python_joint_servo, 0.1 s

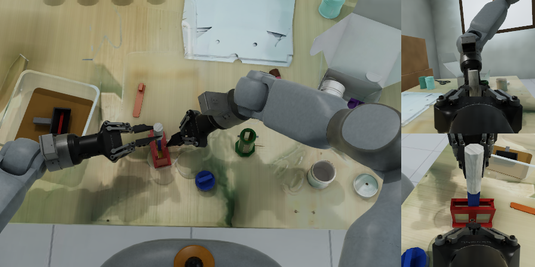R joints 19 74 -103 65 65 11 -40, 473 69 27, -17 65 -74, 97 25 0, 1. L joints 39 -40 25 -74 -54 -32 55, 466 91 141, 25 -97 -2, -96 -25 -10, 20. Camera 91 -19 1251, 32 1 -95, 3 -100 0
right.servo_j([0.324, 1.287, -1.804, 1.130, 1.138, 0.193, -0.692])
right.gripper.move(0.001)
left.servo_j([0.687, -0.692, 0.434, -1.290, -0.942, -0.566, 0.958])
left.gripper.move(0.020)

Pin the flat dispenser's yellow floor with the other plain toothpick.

right.servo_j([0.324, 1.294, -1.803, 1.131, 1.140, 0.184, -0.686])
right.gripper.move(0.000)
left.gripper.move(0.000)
